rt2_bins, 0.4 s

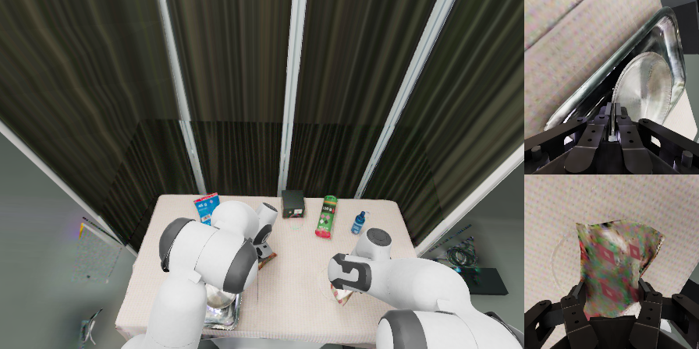R 376 -281 113, 0 -1 -100, -86 -51 0, 56. L 388 168 38, -52 39 -76, -61 46 65, 3. Camera -58 32 1149, 67 5 -74, 9 -100 2

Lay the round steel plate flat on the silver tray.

0 128 128 128 128 128 128 87 128 128 128 128 128 128 255
